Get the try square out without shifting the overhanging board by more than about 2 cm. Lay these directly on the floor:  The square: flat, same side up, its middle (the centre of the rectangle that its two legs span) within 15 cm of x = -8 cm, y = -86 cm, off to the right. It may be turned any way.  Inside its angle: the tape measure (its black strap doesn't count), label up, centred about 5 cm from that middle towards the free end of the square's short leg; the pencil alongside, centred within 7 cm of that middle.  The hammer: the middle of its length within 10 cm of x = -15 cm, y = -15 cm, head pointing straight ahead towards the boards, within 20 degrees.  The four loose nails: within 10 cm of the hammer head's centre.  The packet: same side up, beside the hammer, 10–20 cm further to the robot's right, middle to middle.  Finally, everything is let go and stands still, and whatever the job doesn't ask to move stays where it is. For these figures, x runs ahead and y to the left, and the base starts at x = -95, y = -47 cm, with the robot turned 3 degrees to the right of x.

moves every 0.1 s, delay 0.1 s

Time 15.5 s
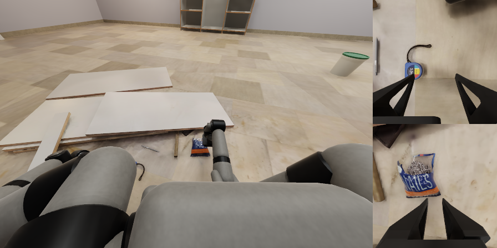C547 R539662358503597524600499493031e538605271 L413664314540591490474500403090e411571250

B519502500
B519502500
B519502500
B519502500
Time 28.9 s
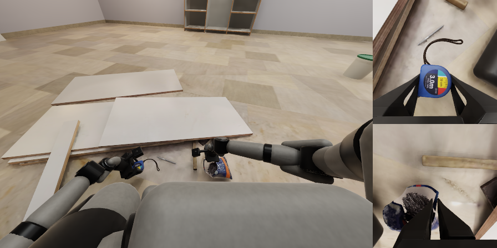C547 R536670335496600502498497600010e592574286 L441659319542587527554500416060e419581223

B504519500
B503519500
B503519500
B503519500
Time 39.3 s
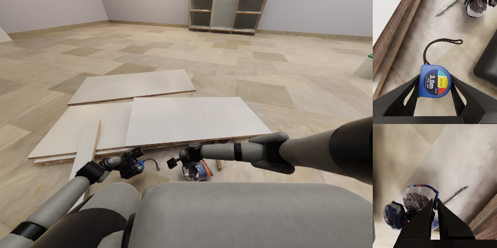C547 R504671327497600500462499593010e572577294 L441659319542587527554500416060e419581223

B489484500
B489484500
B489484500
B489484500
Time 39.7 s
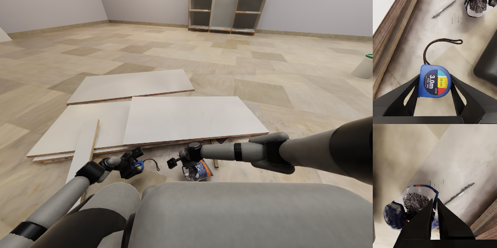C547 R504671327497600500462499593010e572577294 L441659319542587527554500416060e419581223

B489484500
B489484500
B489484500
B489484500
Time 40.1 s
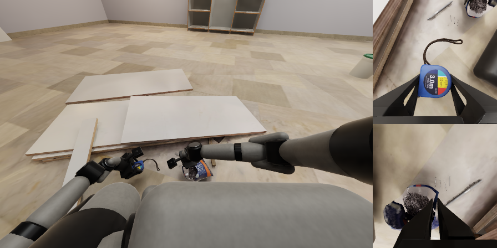C547 R504671327497600500462499593010e572577294 L441659319542587527554500416060e419581223

B489484500
B492488500
B495492500
hold
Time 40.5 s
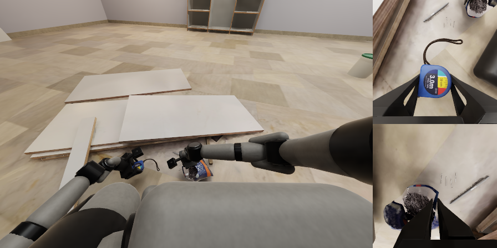C547 R504671327497600500462499593010e572577294 L441659319542587527554500416060e418581224

hold
hold
hold
R500512499
R501523499501499500492
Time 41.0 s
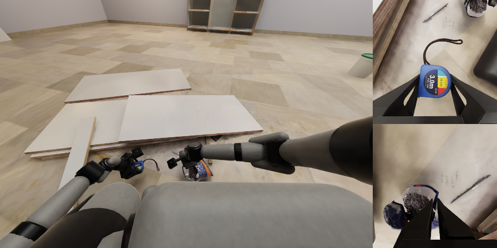C547 R503671327496600500462499593010e572577294 L441659319542587527554500416060e419581223

R502526498
R500521497
R497512500
R496508501
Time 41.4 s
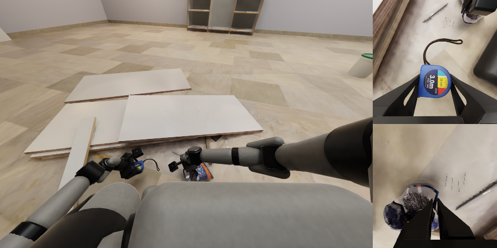C547 R505679326497600500462499593010e570581293 L441659319542587527554500416060e419581223

R498506500
R499504500
R499504500
R500504500
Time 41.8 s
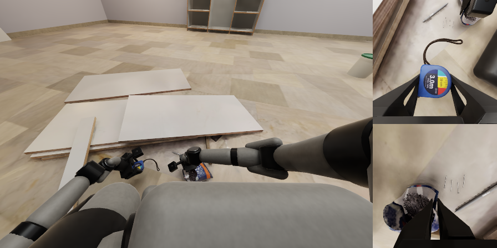C547 R504680326497600500462499592010e569581292 L441659319542587527554500416060e419581223

R500503500
R500503500
R500503500
R500503500
R500503500500499500528
R500503500500499500528
R501502499500500500523
R500501500500500500505
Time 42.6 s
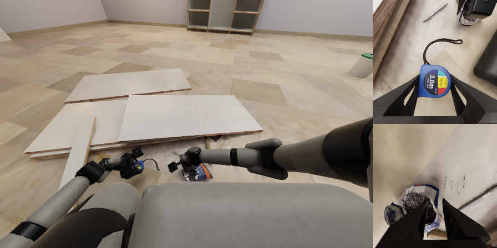C547 R504681326496600500461499592034e569581292 L441659319542587527554500416060e419581223

R501486500
R501472500
R506461505501508501500
R515460512501516501500
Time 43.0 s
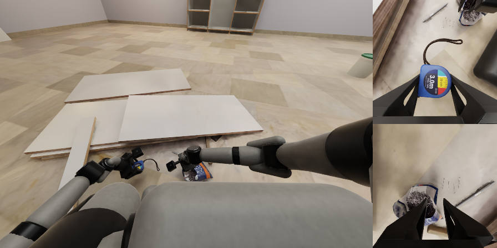C547 R502673326494600501462497592036e571580293 L441659319542587527554500416060e419581223

R524477516501525501500
R525491520502529502500
R524500517502531503500
R523504508500531504500
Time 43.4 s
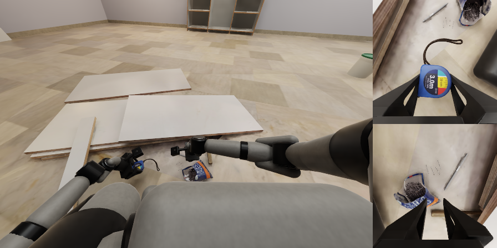C547 R509663336492599509496491600036e577579291 L441659319542587527554500416060e419581223

R519502509500531505500
R520500513501531505500
R520503512500530504500
R519505510500530505500
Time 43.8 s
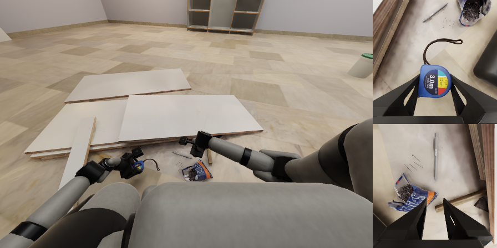C547 R518662343490598517540488591036e578590283 L441659319542587527554500416060e419581223

R515506511500530506500
R514506512501530506500
R515509514501530505500
R515510516501530506500
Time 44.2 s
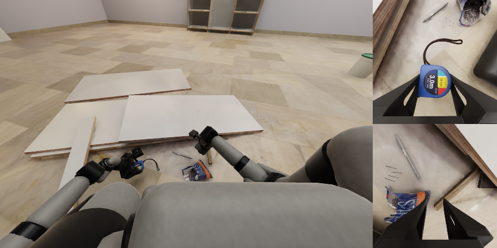C547 R527663350493597523575490565036e570601274 L441659319542587527554500416060e419581223

R515511517501530506500
R516513517501530506500
R513512517502529506500
R512510520503528506500
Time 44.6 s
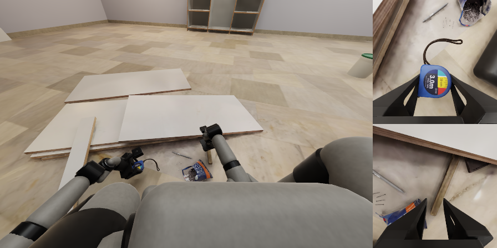C547 R537668358498596528596494527036e554606270 L441659319542587527554500416060e419581223

R507507516502522505500
R503505513502516504500
R498501508502507503500e491497506
R497500503e501500502
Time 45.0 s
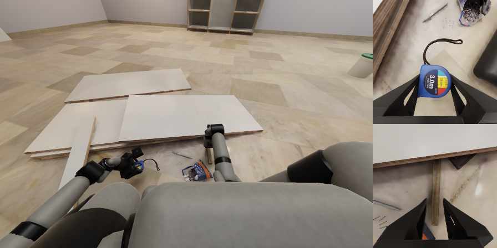C547 R542670363502595531600498499036e540605272 L441659319542587527554500416060e419581223

hold
hold
hold
hold
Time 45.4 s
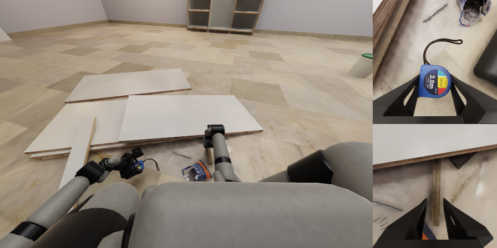C547 R542671363502595531600499498036e540605272 L441659319542587527554500416060e419581223

hold
R501513501500500500513
R502525501500500500513
R503530499499500500508
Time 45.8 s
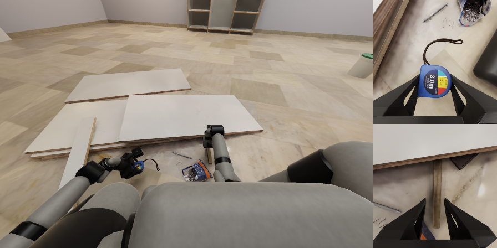C547 R542674364501595531600499499044e541605273 L441659319542587527554500416060e419581223

R502526500
R500517504
R500512505
R499505504
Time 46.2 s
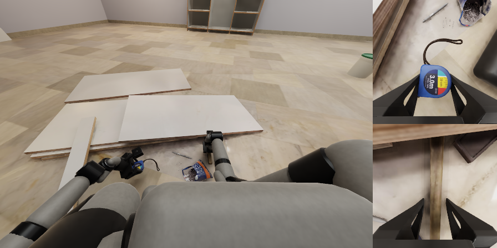C547 R542685362501595530600499499048e541604275 L441659319542587527554500416060e419581223

R499501503
R500499503
R500499503
R500499503
R500499502
hold
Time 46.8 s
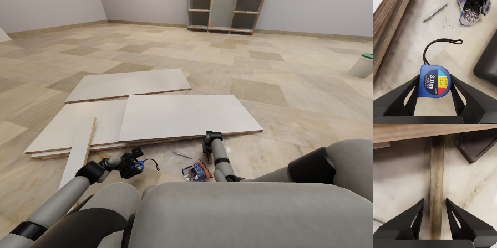C547 R542685363501595530600499499048e541603275 L441659319542587527554500416060e419581223

hold
hold
R500501501500500500460
R500501500500500500460
R500501500500500500467
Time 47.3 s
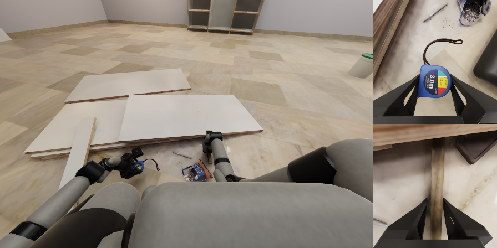C547 R542685363501595530600499499028e541603276 L441659319542587527554500416060e419581223

R500501500500500500479
R499501500500500500479
R500501500500500500480
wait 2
R508499495500496500490
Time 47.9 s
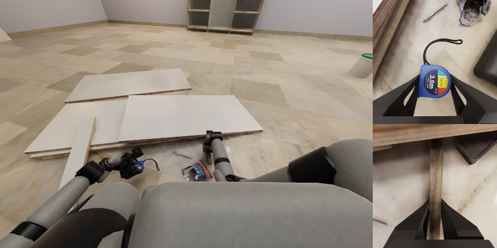C547 R542685363501595530600499499022e542604275 L441659319542587527554500416060e419581223

R517497490500493500490
R523497484500491500490
R522500479500492500490
R518502474499494500490
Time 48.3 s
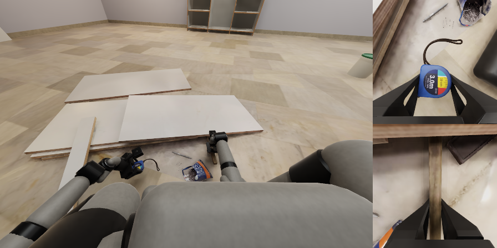C547 R548682360499595532600499507022e548607270 L441659319542587527554500416060e419581223

R514502472499495500490
R512502472499496501490
R511503473499496501490
R515503477498496500490
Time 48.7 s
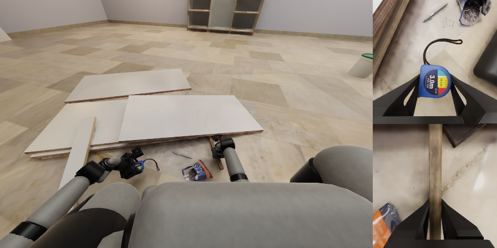C547 R554682351497595532599498513022e556611260 L441659319542587527554500416060e419581223

R518503481498496500490
R520503483498497500490
R521503484499497500490
R522503485499497500490
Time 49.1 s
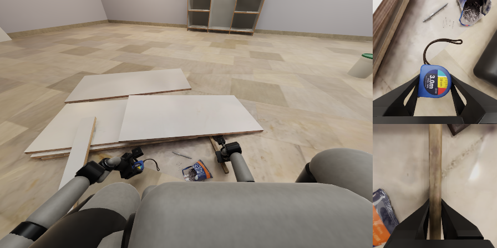C547 R559682346495595532598499519022e563612253 L441659319542587527554500416060e419581223

R523503485499497499490
R522503485499497499490
R522503485499497500490
R522503486499497500490
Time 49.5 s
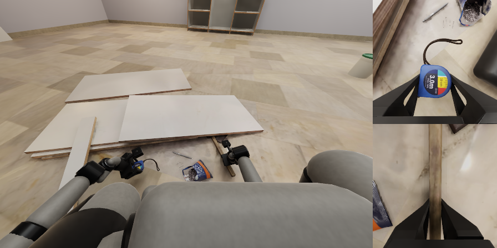C547 R567682341494595532597499523022e570611249 L441659319542587527554500416060e419581223

R523502486499497500490
R522502486499497500490
R521502486499497500490
R521502486499497499490
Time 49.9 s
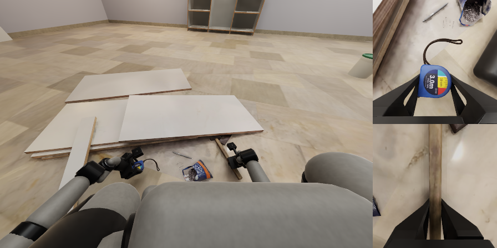C547 R576682336492595531596499527022e577610244 L441659319542587527554500416060e419581223

R521502486499497500490
R521502486499497500490
R521502486499497500490
R507502487
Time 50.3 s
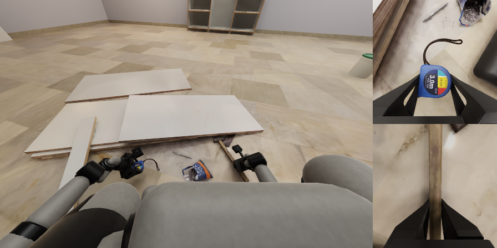C547 R582682333491595531595499530022e581609240 L441659319542587527554500416060e419581223

R493502489499501500490
R477502492499504500490
R468502494499505500490
R474503495499503502490
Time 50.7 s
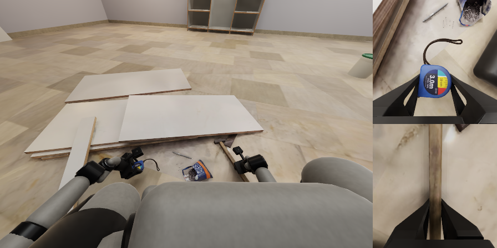C547 R580682330493595531596498528022e580609237 L441659319542587527554500416060e419581223

R480502496499502502490
R485501497499503500490
R483501497499504499490
R483502496
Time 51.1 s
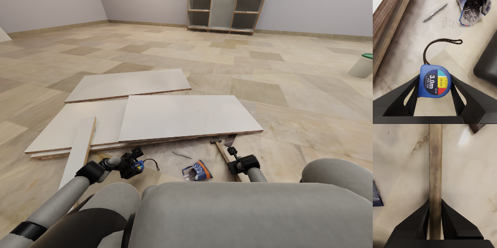C547 R571682329494595531597498524022e573611237 L441659319542587527554500416060e419581223

R486502496
R490501496500502500490
R491501497
R490501497
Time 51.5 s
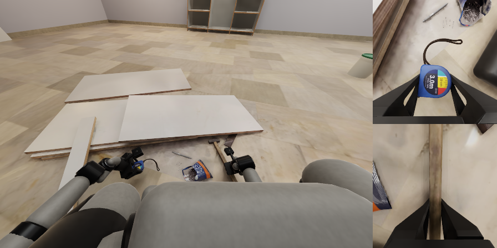C547 R567683329494595531598498522022e570612237 L441659319542587527554500416060e419581223

R490501498499501501490
R490501497
R493501497
R495501497
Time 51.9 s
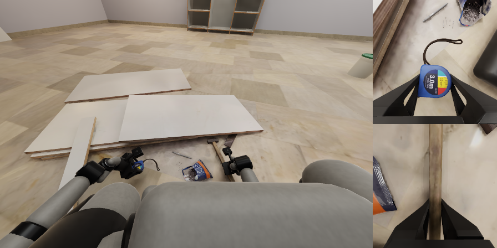C547 R564682329494595531598499521022e568613237 L441659319542587527554500416060e419581223

R497501497
R498501497
R498501497
R498502497
R498502498
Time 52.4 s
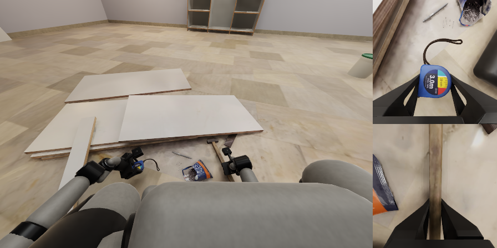C547 R564682329494595531598499521022e567613237 L441659319542587527554500416060e419581223

R499502498
R499502498
R499502498
R499502498
R499502499
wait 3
R500500500500501500540
R500500500500501500540
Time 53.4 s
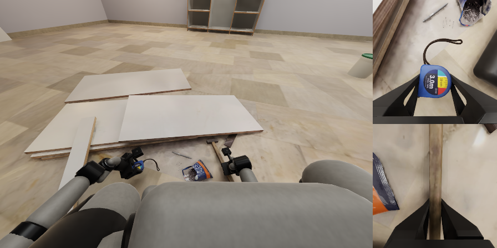C547 R563682328494595531598500521024e567613236 L441659319542587527554500416060e419581223

R501501500500500499540
R502501501500500499533
R502500501500500499519
R503500502501500499509
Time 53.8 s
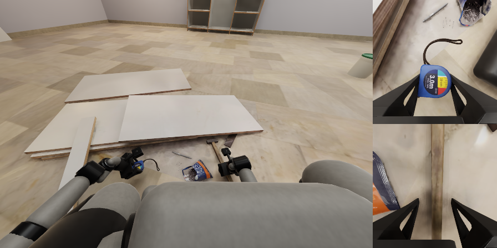C547 R563683328494595530598500520079e567613236 L441659319542587527554500416060e419581223

R503500501
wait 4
R501488501
R501475502
R509476520500502501500
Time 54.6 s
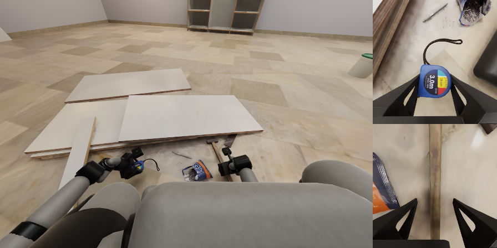C547 R564680328495595531598498520079e568613237 L441659319542587527554500416060e419581223

R515487536500503502500
R522492551502504501500
R521494555503504501500
R516498555503506503500
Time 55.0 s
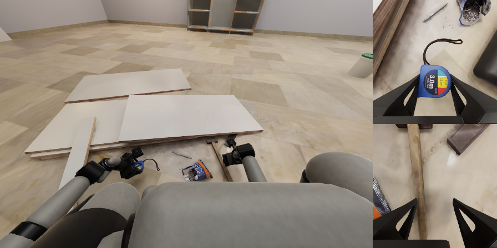C547 R573675341499595531599496515079e570611249 L441659319542587527554500416060e419581223

R516497556504509503500
R511495553506513502500
R507495548507516501500
R499498535507517501500
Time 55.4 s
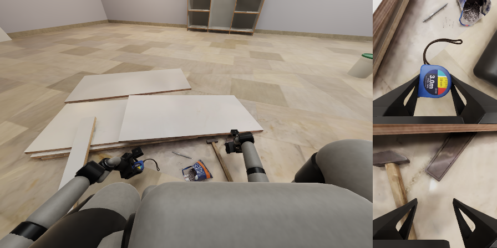C547 R581675362504593537600497497079e563607267 L441659319542587527554500416060e419581223

R496499526507517501500
R493499522507517501500
R493500519507517501500
R493498520507517501500
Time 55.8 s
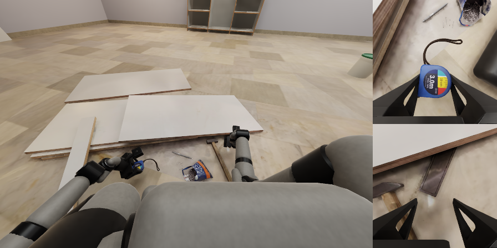C547 R582676369514590541597496475079e552604276 L441659319542587527554500416060e419581223

R493498520507516501500
R492498517506512502500
R492497514505508502500
R495498509503505501500
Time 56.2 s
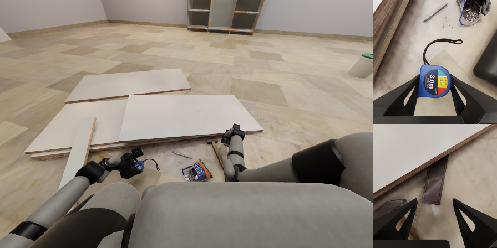C547 R582675375524586544590498456079e545599283 L441659319542587527554500416060e419581223

R497499505
R497499503
R498499503
R498499503
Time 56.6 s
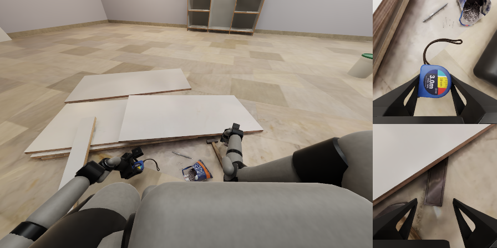C547 R581675375525586544589498454079e544598284 L441659319542587527554500416060e419581223

R498499502
R498500501
hold
hold
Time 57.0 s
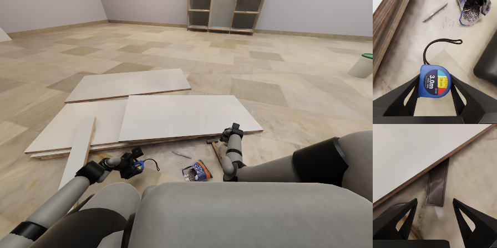C547 R581675376525586545589499454079e544598284 L441659319542587527554500416060e419581223

hold
R501506502504499499500
R502511505507499497500
R500521502506499497500
R499530496503500498500
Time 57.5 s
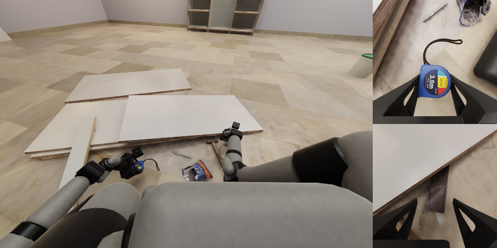C547 R581675379527581552589500454079e544598284 L441659319542587527554500416060e419581223

R503524496e507492512
R507513501e509489515
R500500500500500500500
R500500500500500500500
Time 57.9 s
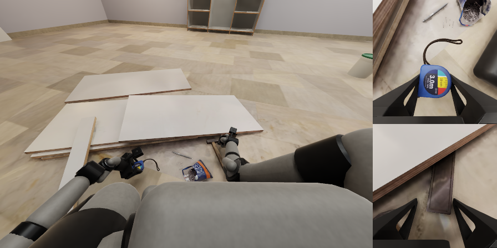C547 R579683378528580554588501453079e546597286 L441659319542587527554500416060e419581223

R503500498
R502500497
R502498500
R497503498
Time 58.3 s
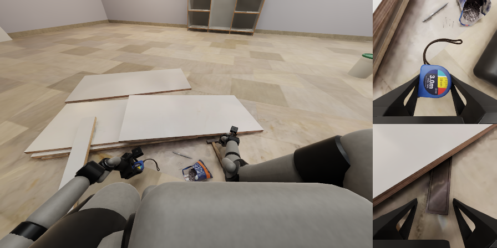C547 R581681378529579554588501452079e545597285 L441659319542587527554500416060e419581223

R496504498
R496505497
R497504498
R498503499
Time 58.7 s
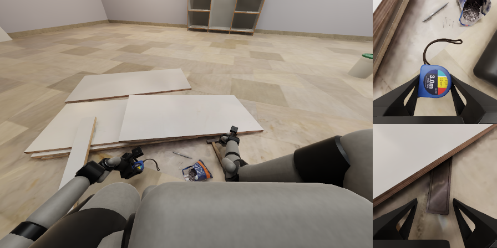C547 R580682378528579554588501452079e545597285 L441659319542587527554500416060e419581223

R499502499
hold
hold
hold
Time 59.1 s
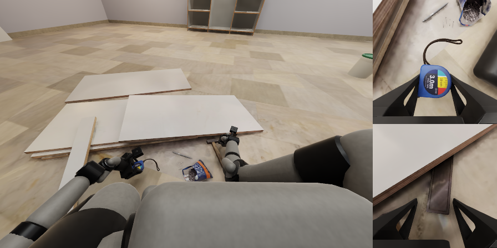C547 R580682378528580554588501453079e545597285 L441659319542587527554500416060e419581223

hold
R503502499500499499500
R506503499499498499500
R505502499
R508502498
R507501500
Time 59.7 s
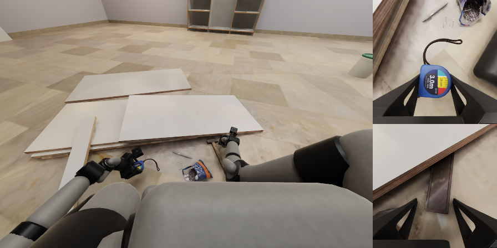C547 R580683377527580553589501454079e546598285 L441659319542587527554500416060e419581223

R507501500e498497504
R505500501e497497504
R502497504
R501497504
